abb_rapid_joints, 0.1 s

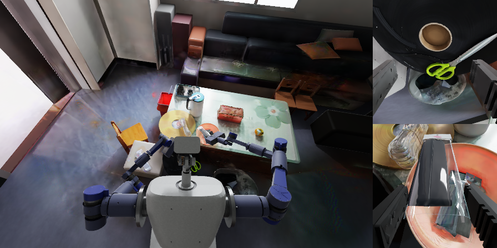R joints 19 63 -8 -69 36 18 44, 656 -216 188, 64 42 -65, 55 -83 1, 42. L joints 3 99 -45 -60 -36 84 -101, 500 87 143, 0 -31 -95, 85 -50 16, 56. Camera -116 18 1504, 56 -2 -83, 0 -100 3
T_ROB_R: MoveAbsJ [19.3,63.2,-7.9,-69.1,36.5,18.5,44.3], vmax, fine, tool0;
T_ROB_R: g_MoveTo 42.4;
T_ROB_L: MoveAbsJ [3.0,98.6,-45.1,-60.2,-36.0,83.5,-101.5], vmax, fine, tool0;
T_ROB_L: g_MoveTo 55.8;

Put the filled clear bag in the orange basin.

T_ROB_R: MoveAbsJ [19.9,62.0,-8.6,-69.4,36.0,17.0,45.3], vmax, fine, tool0;
T_ROB_R: g_MoveTo 31.2;
T_ROB_L: g_MoveTo 56.0;
